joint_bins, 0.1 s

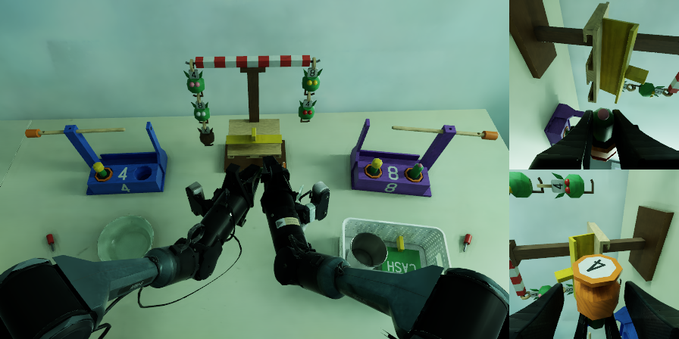R joints 51 108 -51 55 -50 59, 402 -36 183, 97 17 -19, -19 -3 -98, 63. L joints -43 109 -48 -21 -47 -85, 401 1 180, 87 -46 -16, 20 3 98, 21. Camera 16 -12 766, 56 1 -83, 0 -100 -2

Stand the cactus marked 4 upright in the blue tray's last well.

129 127 129 130 127 128 162 128 128 128 128 128 128 30
